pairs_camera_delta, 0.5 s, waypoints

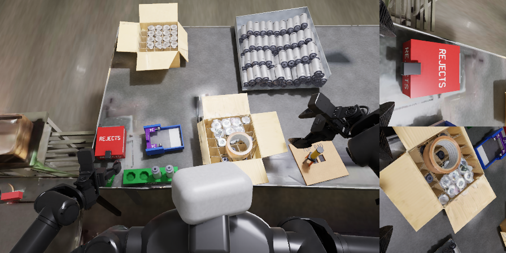R 366 8 982, -40 7 91, 48 -83 28, 92. L -345 141 1124, -3 -30 95, 100 -5 2, 92. Camera 1153, -1 -46 -89

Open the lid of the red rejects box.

R: position x=-133 y=+4 z=+72 rotation rx=-11.0 ry=+1.4 rz=-9.9 | L: position x=+0 y=+0 z=+0
